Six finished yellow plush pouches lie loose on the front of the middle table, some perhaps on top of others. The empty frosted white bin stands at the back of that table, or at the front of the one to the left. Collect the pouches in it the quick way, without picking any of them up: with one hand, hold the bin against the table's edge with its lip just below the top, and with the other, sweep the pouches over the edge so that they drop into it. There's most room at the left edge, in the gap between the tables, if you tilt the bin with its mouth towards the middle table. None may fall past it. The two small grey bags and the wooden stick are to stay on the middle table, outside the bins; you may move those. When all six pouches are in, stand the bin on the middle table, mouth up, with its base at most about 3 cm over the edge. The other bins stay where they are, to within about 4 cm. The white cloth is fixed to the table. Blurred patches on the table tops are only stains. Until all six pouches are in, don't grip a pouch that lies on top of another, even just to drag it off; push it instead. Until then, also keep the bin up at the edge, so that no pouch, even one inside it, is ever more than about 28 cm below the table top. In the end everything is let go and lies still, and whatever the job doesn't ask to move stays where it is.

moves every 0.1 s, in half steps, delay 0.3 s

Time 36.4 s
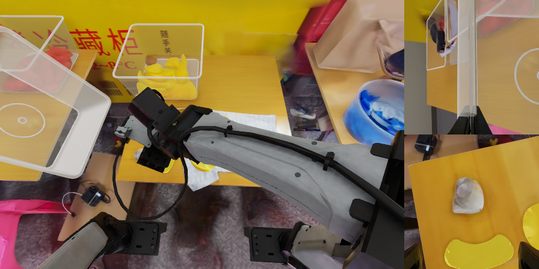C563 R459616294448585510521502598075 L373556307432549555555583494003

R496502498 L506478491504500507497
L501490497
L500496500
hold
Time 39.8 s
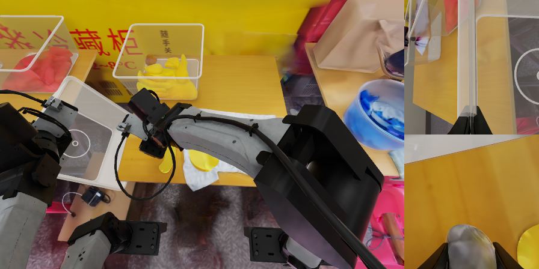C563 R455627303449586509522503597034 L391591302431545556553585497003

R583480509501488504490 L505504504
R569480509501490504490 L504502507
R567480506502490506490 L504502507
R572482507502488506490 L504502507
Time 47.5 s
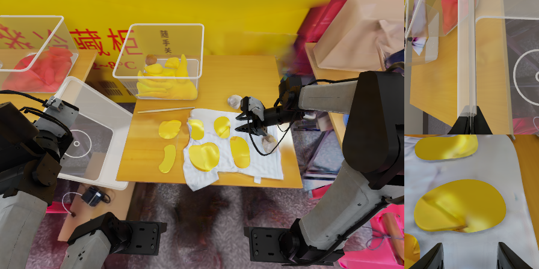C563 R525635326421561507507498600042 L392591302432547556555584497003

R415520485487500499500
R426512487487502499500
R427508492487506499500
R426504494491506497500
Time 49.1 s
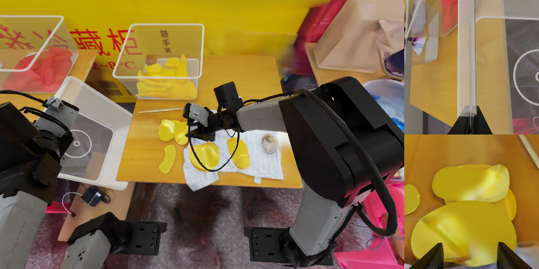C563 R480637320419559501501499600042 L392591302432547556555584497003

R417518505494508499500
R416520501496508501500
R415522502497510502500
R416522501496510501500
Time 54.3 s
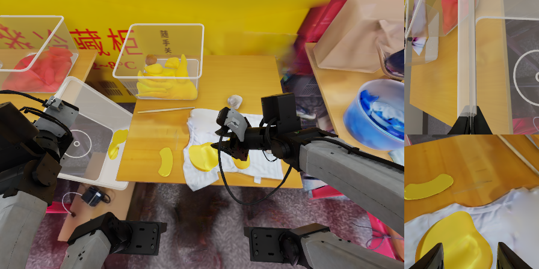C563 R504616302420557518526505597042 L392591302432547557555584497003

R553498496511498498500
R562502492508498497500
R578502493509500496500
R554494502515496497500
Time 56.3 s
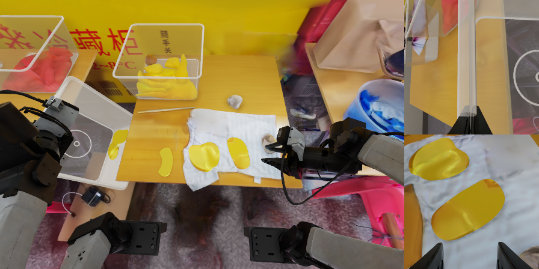C563 R542624294424560526534503594042 L392591302432547557555584497003

R509502513
R509502513
R509502513
R509502513
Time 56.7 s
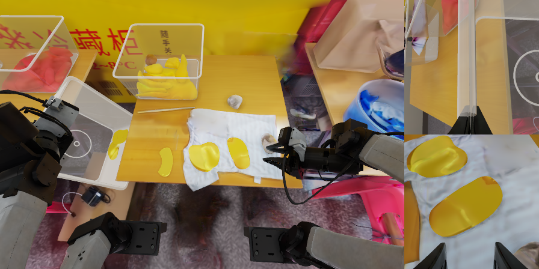C563 R542624294425560526534502594038 L392591302432547557555584497003

R508504512
R507504507
R504504502
R502502503
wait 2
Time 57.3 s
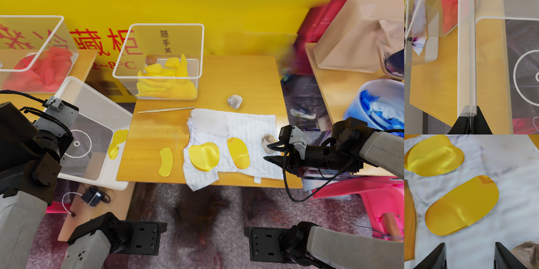C563 R543624295425561526534502594038 L392591302432547557555584497003

R492514506500498500500
R482526512
R467546512497496502500
R450562505489494505500
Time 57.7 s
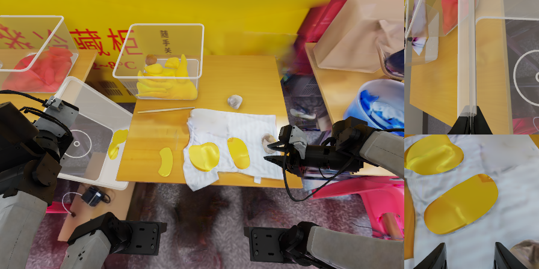C563 R544625296425561526534501594038 L392591302432547557555584497003

R455568487482498510500
R470564477480502509500
R482544473481504508500
R485526474486502507500
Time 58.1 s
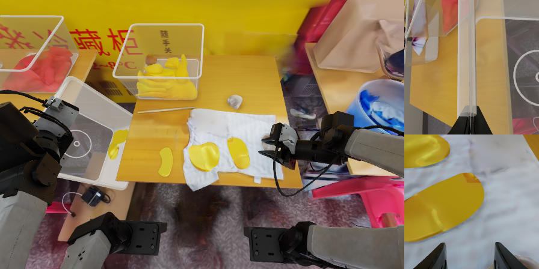C563 R541631303426562528530493595038 L392591302432547557555584497003

R467514476487500506500
R448512477489498505500
R422510478485496506500
R409506477483498507500
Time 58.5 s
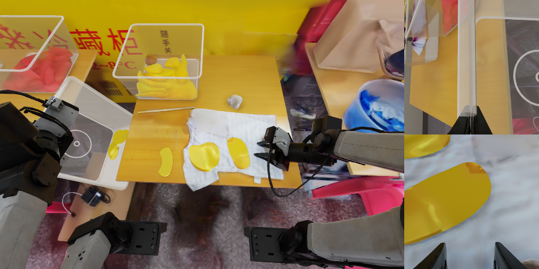C563 R540636303426562527531496595038 L392591302432547557555584497003

R422502481485500506500
R423504479481504503500
R421506483481504503500
R421506483482502502500
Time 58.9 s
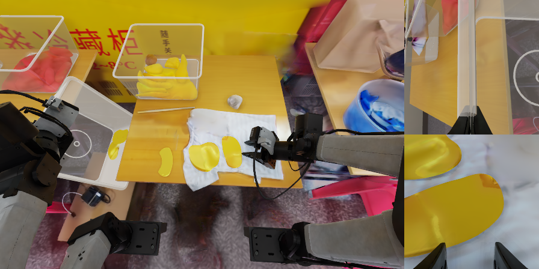C563 R528637304424561523525494597038 L392591302432547557555584497003

R421508483481504503500
R421512486481504501500
R427516484478504500500
R429520488477504498500
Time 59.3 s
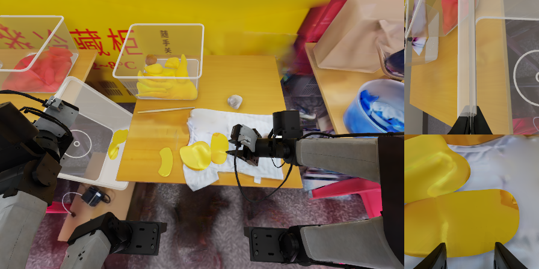C563 R515636305423560521521493598038 L392591302432547557555584497003

R425514503484502498500
R426508512489502498500
R426508512489502498500
R424508513492502498500
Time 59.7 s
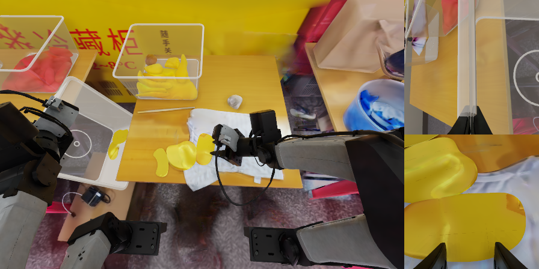C563 R501637304422560516518498598038 L392591302432547557555584497003

R426508512492502498500
R426512512493502497500
R421516512493502497500
R425518510493500497500
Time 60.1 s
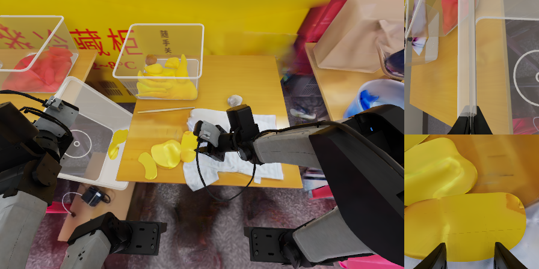C563 R488637307421560512514499599038 L392591302432547557555584497003

R425518507493500497500
R422514507494500499500
R424512508494500499500
R422514507494500502500
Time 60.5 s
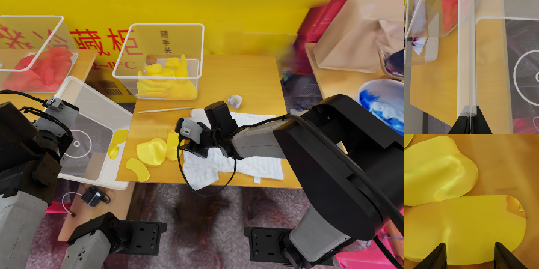C563 R475638309421560509511499599038 L392591302432547557555584497003

R421514505494500502500
R425516503494500502500
R422516499494498502500
R421518500495498503500
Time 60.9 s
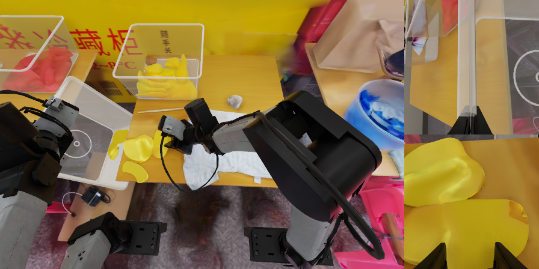C563 R461638312419558506507499600038 L392591302432547557555584497003

R423520501
R421520498494500502500
R420520499494500502500
R426520497494500502500
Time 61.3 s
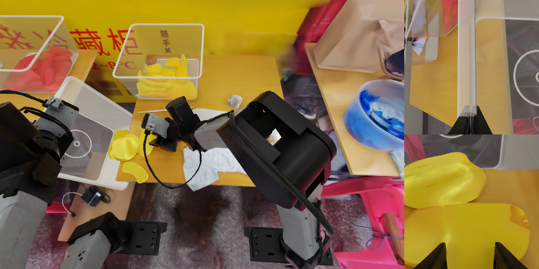C563 R447638313417555504504499600038 L392591302432547557555584497003

R425522495494502502500
R422522495493504500500
R423522494493504500500
R422522492493504500500
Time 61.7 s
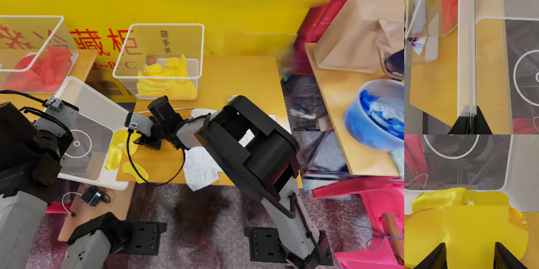C563 R433638314414551502501498600038 L392591302432547557555584497003

R422522495493506500500
R423520497493506500500
R465482495494506499500
R504444495494506499500
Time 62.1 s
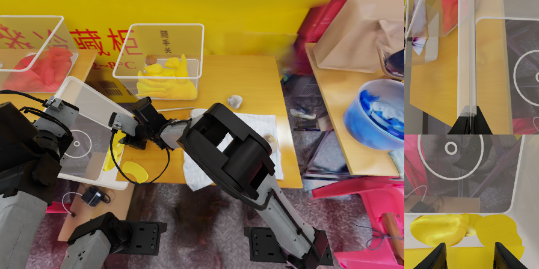C563 R420639315413549501500498600038 L392591302432547557555584497003

R552416499497506499500
R583390497
R594390499501506504500
R591410499501506502500
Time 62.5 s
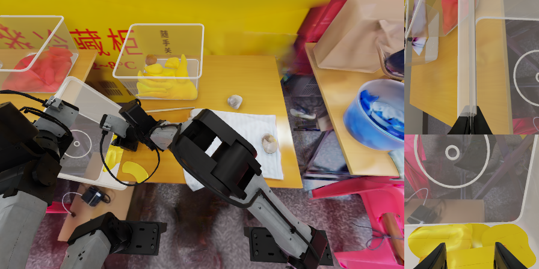C563 R415640313414551500500501600038 L392591302432547557555584497003

R588438487499504498500
R564462481
R562464477498504497500
R572462478497508495500
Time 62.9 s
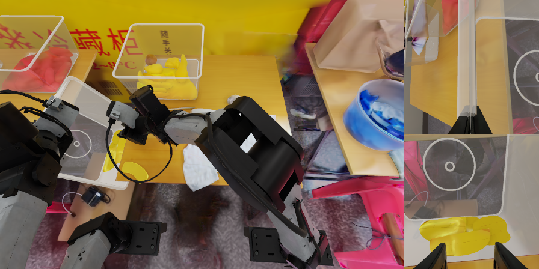C563 R428625315414550504506501600038 L392591302432547557555584497003

R588456479498510494500
R565458490501510497500
R568468490502510496500
R579486485500512493500
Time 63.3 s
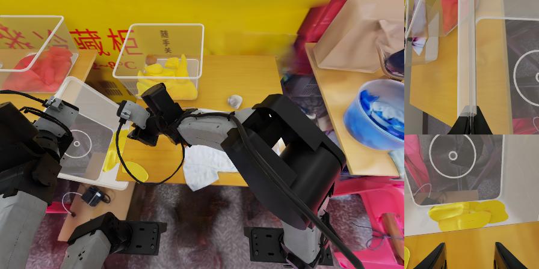C563 R437622312415553505508503600038 L392591302432547557555584497003

R596492481498516489500
R573488490500514493500
R573488490501512494500
R580496487500512493500
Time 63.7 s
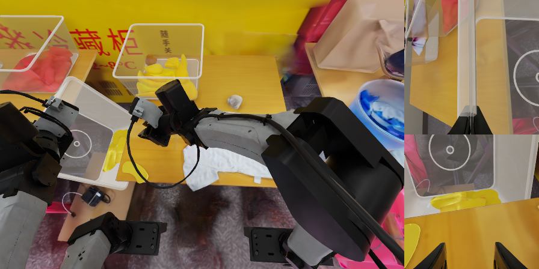C563 R450618311417556509514505599038 L392591302432547557555584497003

R597500483498516489500
R573496487500512493500
R572494485501512494506
R580502482500512493506
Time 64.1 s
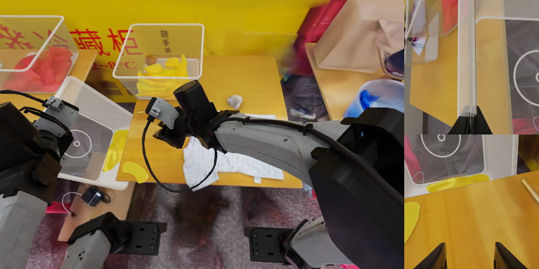C563 R462617310420559514521505598038 L392591302432547557555584497003

R596506481498514489500
R572500485500510493500
R572500485502510492500
R579504481499512491500
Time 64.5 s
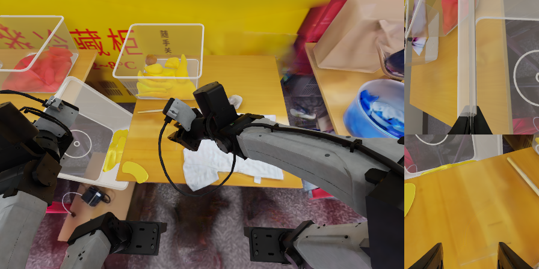C563 R474616308423562518528506596043 L392591302432547557555584497003

R594506478498514489500
R570504482500510493500
R570506482502508492508
R576510477499510491508
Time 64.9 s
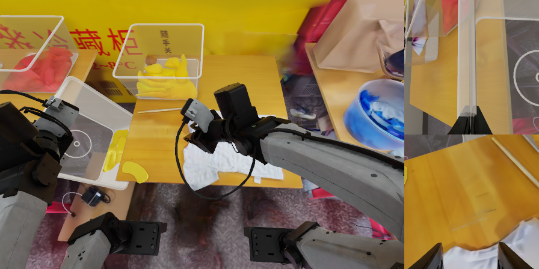C563 R486615307427565522535506594043 L392591302432547557555584497003

R590510476499512491500
R566504480501508494500
R565506478501506494500
R571510473497506492500
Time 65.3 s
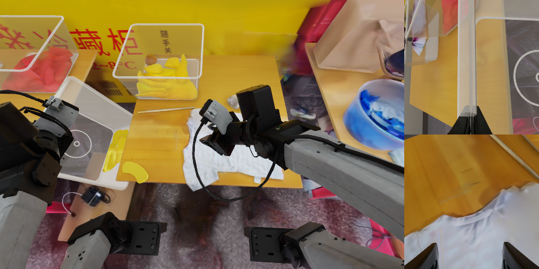C563 R499615306432568527542506591050 L392591302432547557555584497003

R584510470497508492500
R558506475
R558506475499502496507
R560510471497504495507
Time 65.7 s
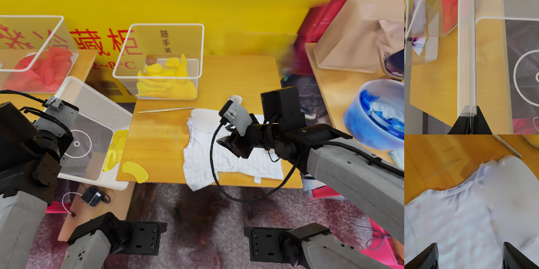C563 R512615305438572532550505587050 L392591302432547557555584497003

R563508475499506496500
R552506477501502497500
R532510476
R523508477499498498500
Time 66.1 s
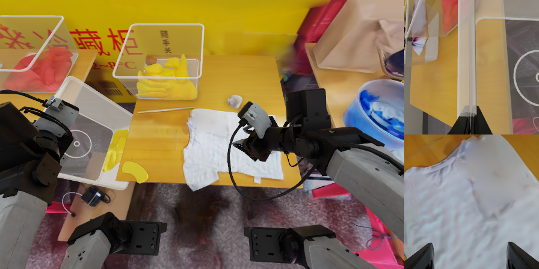C563 R523615304443574534555504583057 L392591302432547557555584497003

R520506479
R521504481500500500500
R515504483
R512502485
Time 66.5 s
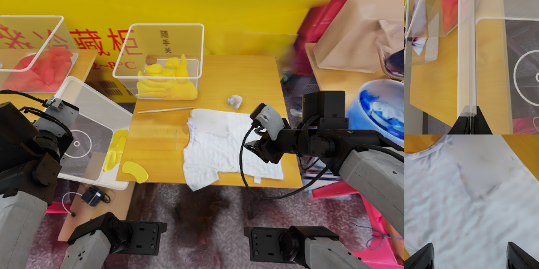C563 R531616303446576535558503582057 L392591302432547557555584497003

R509502484501498502500
R509500484
R509500484500500500500
R507500486
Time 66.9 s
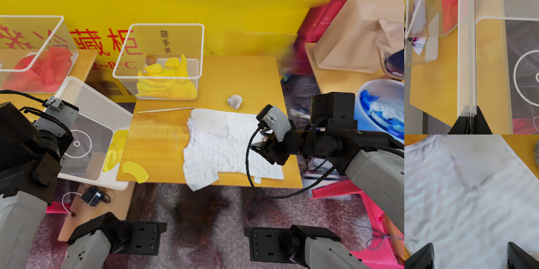C563 R534616302447577536559503581057 L392591302432547557555584497003

R502500489
R499500488
R498500489
R495500489
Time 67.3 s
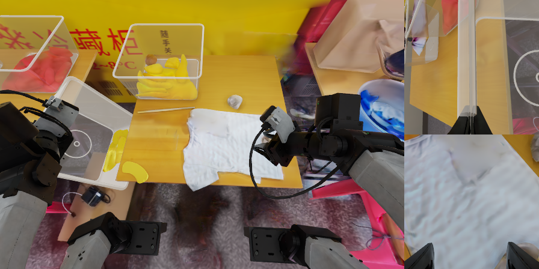C563 R537616302448577536560503580057 L392591302432547557555584497003

R495500489
R495500489
R495502489
R496504491
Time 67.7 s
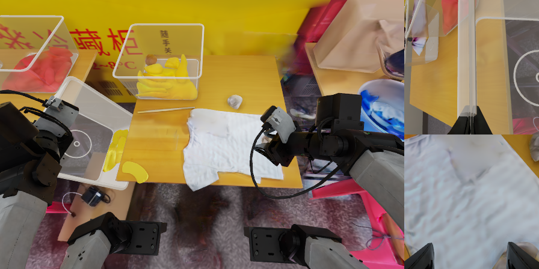C563 R537616302448577537560502580057 L392591302432547557555584497003

R497506492
R498506494
R499504496
hold
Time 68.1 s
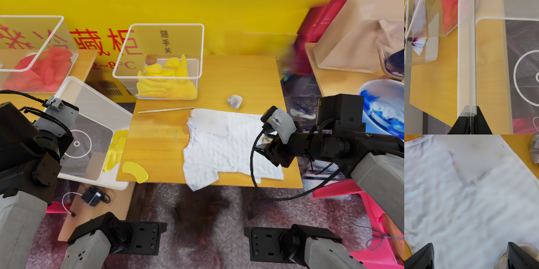C563 R536616301447577537559502581057 L392591302432547557555584497003

hold
hold
R473502496501498502500
R446506491
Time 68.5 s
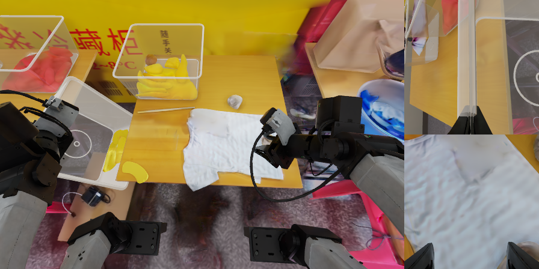C563 R536616300447577536559503581057 L392591302432547557555584497003

R424506488501498504491
R422510485499504506491
R423512487496508505495
R453512491492512503500
R455512494492514503492
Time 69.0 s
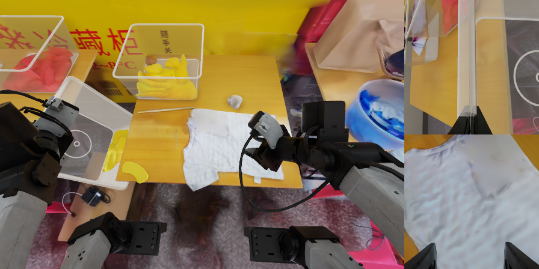C563 R527616299443574536553500585051 L392591302432547557555584497003

R445512496497512502492
R426512490498510501500
R453512495496512501500
R457516497494516499493
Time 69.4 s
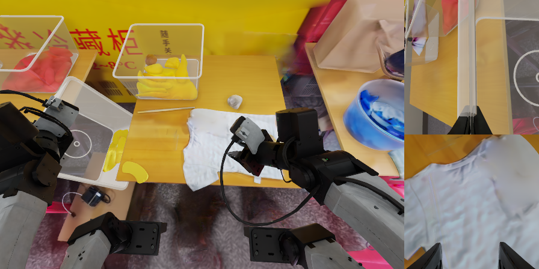C563 R515618296440572535552501586043 L392591302432547557555584497003

R446520498497514499493
R428520493497510499500
R457520497494512499500
R457518500496514498492
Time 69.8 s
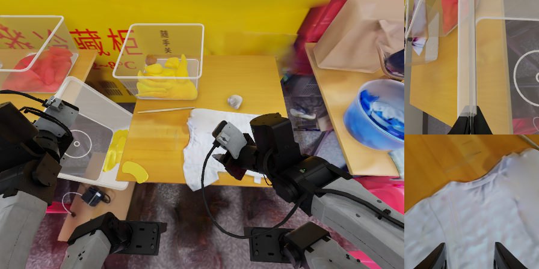C563 R504618294438570535550501587036 L392591302432547557555584497003

R442512503501512502492
R423514497501510502500
R450508505500512500500
R446500510501514502492
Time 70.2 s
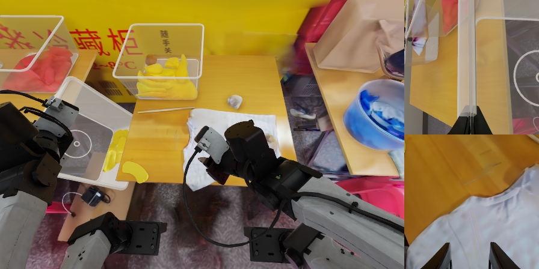C563 R493620291437569534549502587029 L392591302432547557555584497003

R428488515506512506492
R407486509508508509500
R434484513507510507500
R434486513506512506492
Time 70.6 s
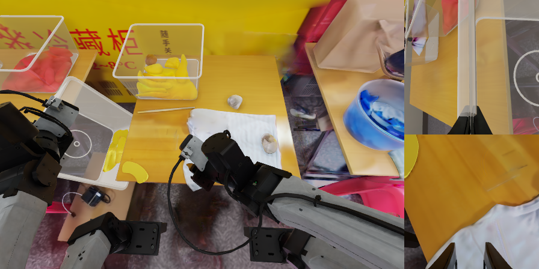C563 R486624288437571532548503588023 L392591302432547557555584497003

R421486512507510507492
R404486507508508509500
R430486511506510508500
R430486511506510508495
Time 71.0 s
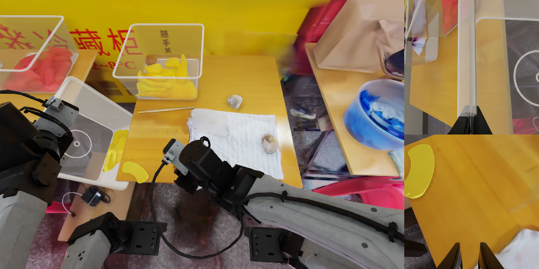C563 R473625286435569532546502589014 L392591302432547557555584497003

R426486512507510510495
R418486507507508510500
R428488508507508507500
R447486511507510507500
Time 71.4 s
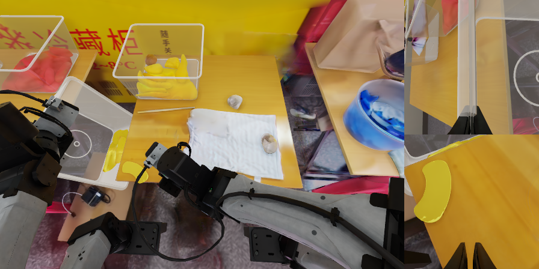C563 R463626284433567532545502589007 L392591302432547557555584497003

R452484511506510508500
R455486511504510507500
R453486510504508507500
R458486509506508508500
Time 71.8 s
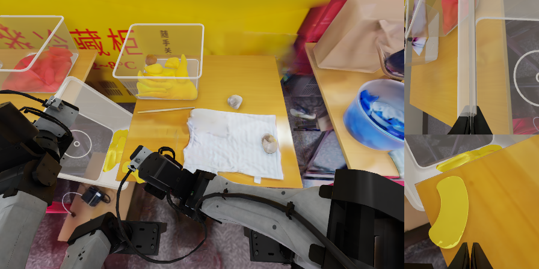C563 R454627283432566533544501590005 L392591302432547557555584497003

R461486510506508508500
R463486510504508507500
R463486510504508507495
R463484510504508507495
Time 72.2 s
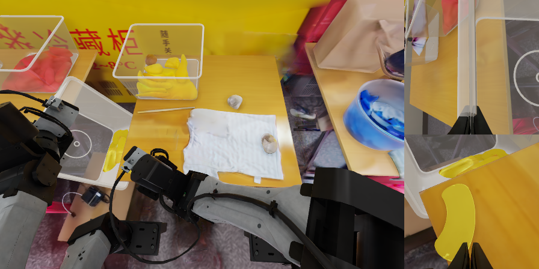C563 R450627283432565533544501590005 L392591302432547557555584497003

R465486509504508507500
R470486509504508507500
R475486510503508505500
R476486511504508507500
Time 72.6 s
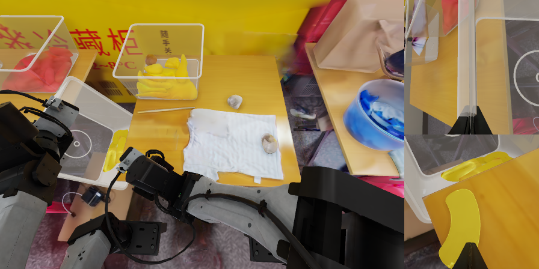C563 R448628282431565533544501590000 L392591302432547557555584497003

R476486511504508507500
R478488510503508505500
R481488511503508505500
R484488508503506505500
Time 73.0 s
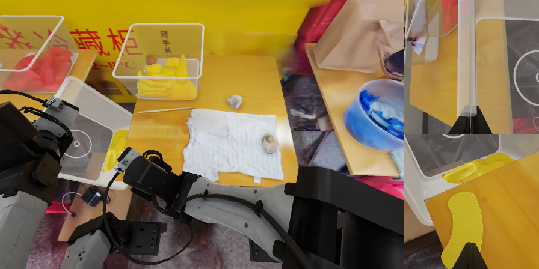C563 R447627282431564533544501590000 L392591302432547557555584497003

R490492507
R495498503
hold
hold
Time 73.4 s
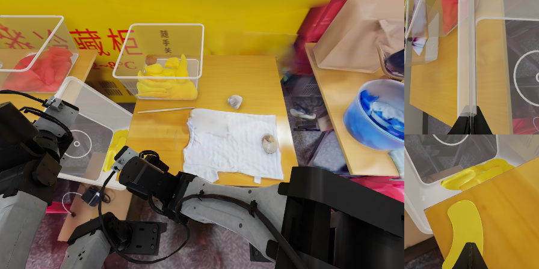C563 R445626283431563536547501589000 L392591302432547557555584497003

hold
hold
R497512499
R493526500
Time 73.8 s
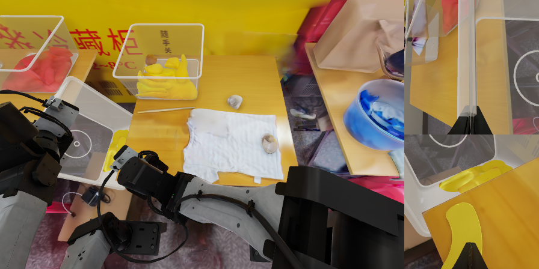C563 R444626284431562537548500588000 L392591302432547557555584497003

R489548498
R489564495
R495566496
R503562498
R509542499
